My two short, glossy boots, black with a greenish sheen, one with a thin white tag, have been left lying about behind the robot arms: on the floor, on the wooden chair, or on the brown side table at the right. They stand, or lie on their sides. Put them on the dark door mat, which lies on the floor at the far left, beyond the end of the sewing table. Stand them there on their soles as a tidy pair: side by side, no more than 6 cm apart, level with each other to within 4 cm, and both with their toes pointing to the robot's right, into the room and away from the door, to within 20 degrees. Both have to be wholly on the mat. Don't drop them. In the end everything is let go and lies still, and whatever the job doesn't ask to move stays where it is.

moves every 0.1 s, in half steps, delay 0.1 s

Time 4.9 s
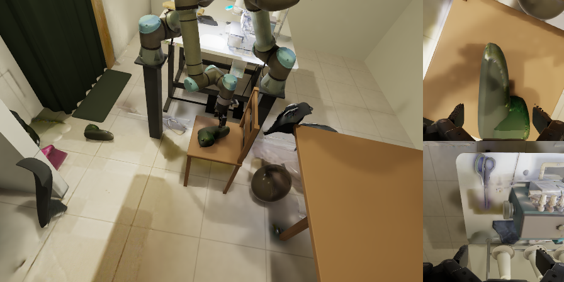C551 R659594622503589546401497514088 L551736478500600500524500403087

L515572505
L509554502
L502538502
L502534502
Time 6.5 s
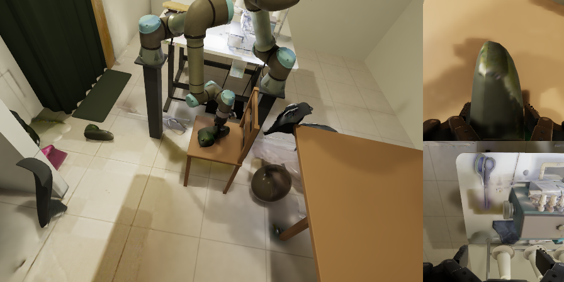C551 R659594622503589546401497514088 L554759479500600501524501403060

L500492500500500498475
L502494498498500500474
L500496498498500500474
L502496498
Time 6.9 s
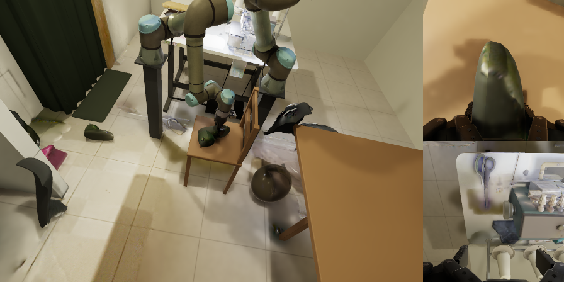C551 R659594622503589546401497514088 L554758479499600500524500403061

L502496498
L502496498
hold
hold
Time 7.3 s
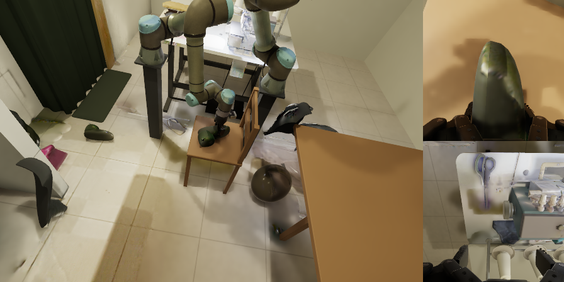C551 R659594622503589546401497514087 L554758479500600500524500403061

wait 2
L500476500496500499490
L500454500493500497490
L499444504470500494490
L498452511451500492490
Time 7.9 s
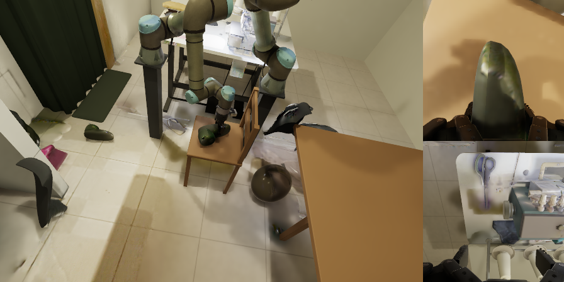C551 R659594622503589546401497514087 L554753479501600496524496403061

L494472518434500490490
L495486513432500488490
L492502518432500486490
L494502518432500486490
